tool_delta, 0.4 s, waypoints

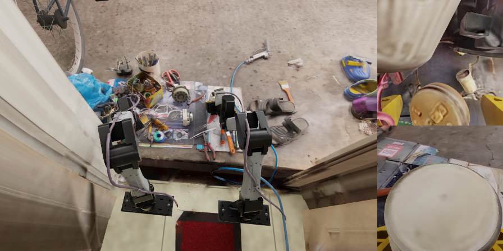R 149 898 664, -27 45 85, 95 1 30, 49. L -274 907 486, -20 95 25, 78 0 62, 71. Camera 924, 1 87 50, 100 -2 0

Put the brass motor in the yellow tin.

R500500500500500500521 L500500500501500500460
